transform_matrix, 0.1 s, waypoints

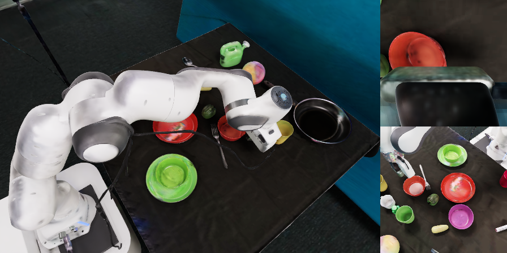R 668 -170 93, 0 23 -97, 0 -97 -23, 41. Camera 230 -435 860, 31 44 -84, 82 -57 0
matrix: 1.000 -0.002 0.003 0.668 -0.003 -0.972 0.235 -0.170 0.003 -0.235 -0.972 0.093; gripper: 0.041

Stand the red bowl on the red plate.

matrix: 1.000 -0.003 0.003 0.668 -0.004 -0.972 0.235 -0.165 0.002 -0.235 -0.972 0.069; gripper: 0.042
